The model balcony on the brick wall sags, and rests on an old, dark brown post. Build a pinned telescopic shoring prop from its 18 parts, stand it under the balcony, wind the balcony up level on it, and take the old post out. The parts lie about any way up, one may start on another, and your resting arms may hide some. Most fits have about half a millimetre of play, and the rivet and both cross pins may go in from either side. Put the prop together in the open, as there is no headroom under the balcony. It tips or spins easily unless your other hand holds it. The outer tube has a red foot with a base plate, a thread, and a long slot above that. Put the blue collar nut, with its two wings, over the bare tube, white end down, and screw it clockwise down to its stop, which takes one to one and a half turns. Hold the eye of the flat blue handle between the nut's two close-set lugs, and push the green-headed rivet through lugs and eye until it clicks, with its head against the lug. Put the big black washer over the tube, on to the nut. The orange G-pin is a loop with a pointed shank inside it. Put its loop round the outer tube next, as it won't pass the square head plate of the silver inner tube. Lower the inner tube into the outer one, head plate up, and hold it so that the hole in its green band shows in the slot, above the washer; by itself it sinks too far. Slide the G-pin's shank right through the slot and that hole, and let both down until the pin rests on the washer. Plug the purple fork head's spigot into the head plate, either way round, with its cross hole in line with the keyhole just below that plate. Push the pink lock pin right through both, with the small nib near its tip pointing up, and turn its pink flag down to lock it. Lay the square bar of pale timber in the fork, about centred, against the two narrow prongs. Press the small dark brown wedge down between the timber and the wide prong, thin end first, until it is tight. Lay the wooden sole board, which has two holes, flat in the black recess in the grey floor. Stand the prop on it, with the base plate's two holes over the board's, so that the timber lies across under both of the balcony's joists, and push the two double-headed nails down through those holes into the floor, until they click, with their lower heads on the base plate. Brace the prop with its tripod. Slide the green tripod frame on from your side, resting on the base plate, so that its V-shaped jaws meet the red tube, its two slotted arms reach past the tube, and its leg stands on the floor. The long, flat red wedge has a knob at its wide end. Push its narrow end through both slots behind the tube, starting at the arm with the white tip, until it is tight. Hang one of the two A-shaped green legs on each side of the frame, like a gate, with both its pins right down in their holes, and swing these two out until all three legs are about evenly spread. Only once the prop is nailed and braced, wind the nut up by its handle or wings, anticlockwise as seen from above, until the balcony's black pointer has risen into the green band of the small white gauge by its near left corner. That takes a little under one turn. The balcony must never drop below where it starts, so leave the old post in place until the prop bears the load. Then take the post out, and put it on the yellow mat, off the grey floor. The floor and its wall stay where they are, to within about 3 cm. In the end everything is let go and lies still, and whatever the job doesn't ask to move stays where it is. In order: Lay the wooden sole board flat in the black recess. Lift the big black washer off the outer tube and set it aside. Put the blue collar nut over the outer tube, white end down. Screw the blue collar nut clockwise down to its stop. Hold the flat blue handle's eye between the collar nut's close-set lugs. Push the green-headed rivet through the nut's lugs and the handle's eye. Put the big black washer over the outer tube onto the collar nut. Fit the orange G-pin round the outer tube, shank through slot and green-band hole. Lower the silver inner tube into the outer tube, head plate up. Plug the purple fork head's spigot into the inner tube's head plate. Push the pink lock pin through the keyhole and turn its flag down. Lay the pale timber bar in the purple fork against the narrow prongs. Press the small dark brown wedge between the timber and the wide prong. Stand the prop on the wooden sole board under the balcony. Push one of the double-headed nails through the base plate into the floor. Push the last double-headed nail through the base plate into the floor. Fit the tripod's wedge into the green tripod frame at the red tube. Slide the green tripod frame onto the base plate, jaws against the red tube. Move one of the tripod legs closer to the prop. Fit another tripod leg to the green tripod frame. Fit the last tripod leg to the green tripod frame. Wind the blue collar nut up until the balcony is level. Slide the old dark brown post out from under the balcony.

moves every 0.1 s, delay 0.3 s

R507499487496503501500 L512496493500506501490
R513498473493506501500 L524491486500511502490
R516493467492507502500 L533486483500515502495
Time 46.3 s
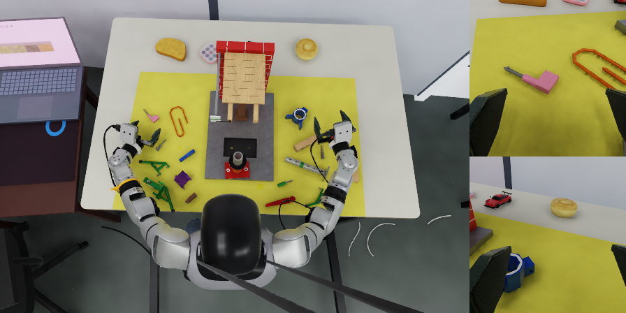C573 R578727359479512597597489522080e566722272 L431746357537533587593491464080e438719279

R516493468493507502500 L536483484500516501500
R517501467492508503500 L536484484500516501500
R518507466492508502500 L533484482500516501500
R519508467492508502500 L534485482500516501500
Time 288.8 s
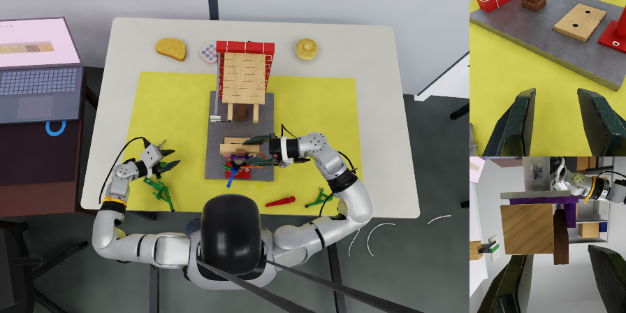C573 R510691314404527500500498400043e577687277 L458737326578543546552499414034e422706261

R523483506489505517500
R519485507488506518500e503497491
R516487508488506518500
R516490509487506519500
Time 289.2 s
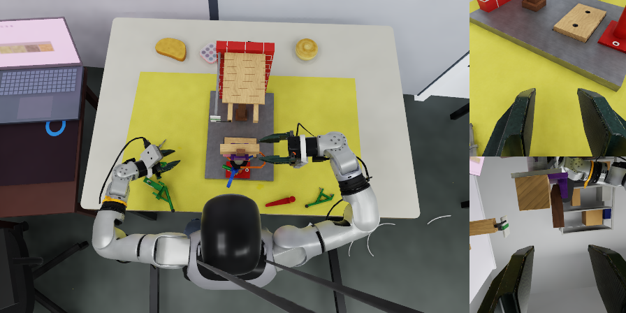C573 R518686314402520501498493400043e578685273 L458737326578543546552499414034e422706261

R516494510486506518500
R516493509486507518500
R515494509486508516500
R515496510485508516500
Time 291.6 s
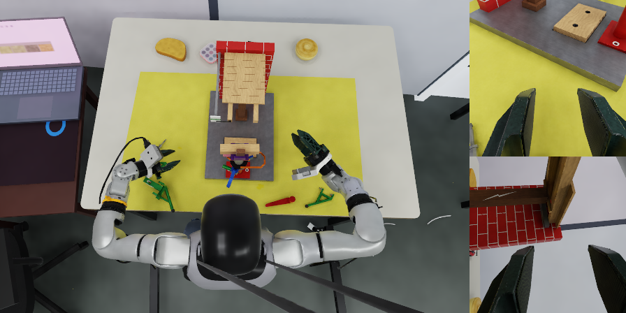C573 R544698331434478572516402485043e581685262 L458737326578543546552499414034e422706261

R501522494480502513500
R499522492480502513500
R497522490481501513500
R496523489481501514500
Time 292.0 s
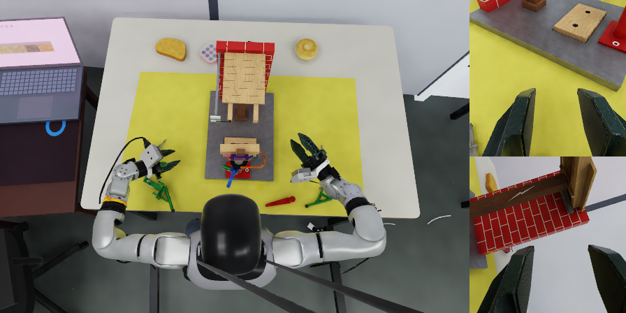C573 R545705330438486578528404505043e581685261 L458737326578543546552499414034e422706261

R495523489481500515500
R493524488481500516500
R489523487481499516500
R486523487482499516500
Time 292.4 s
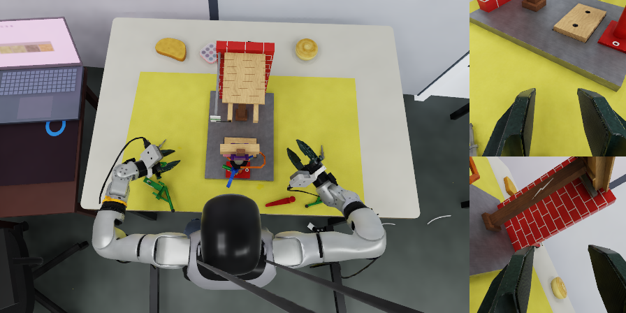C573 R544713327441496581544415528043e581686260 L458737326578543546552499414034e422706261

R482523487482498517500
R479524487483498517500
R474523488484498518500
R471523488484498518500
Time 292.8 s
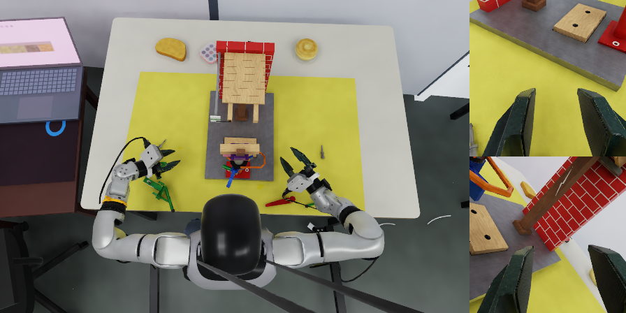C573 R540721323441502580559433545043e582690260 L458737326578543546552499414034e422706261

R467523488485497518500
R465522489486496517500e493535497
R475515492491497511500e495525496
R478511493492498510500
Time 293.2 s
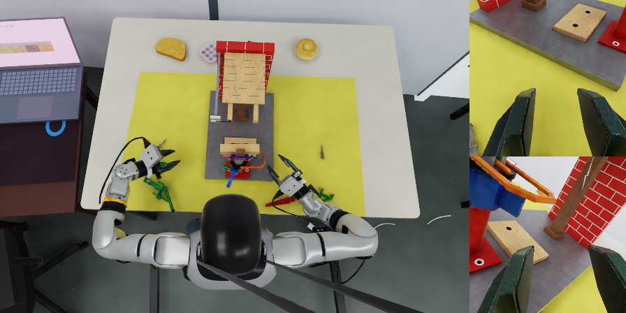C573 R531729320438503579570457557043e581698260 L458737326578543546552499414034e422706261

R476509494493497511500
R473512492492497512500
R484509494494498507500
R488509494495498505500
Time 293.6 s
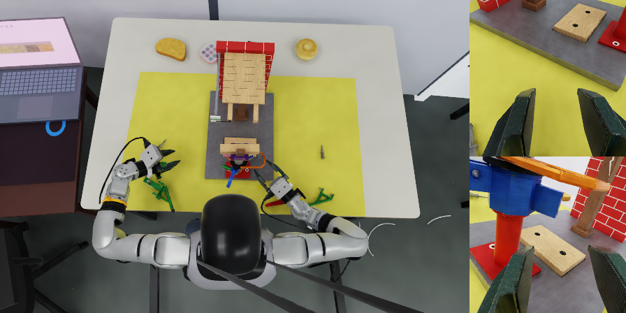C573 R522734318436502577574476563043e579708260 L458737326578543546552499414034e422706261

R487507494495498506500
R486507494496498506500
R488506494496498505500
R489505494497498504500
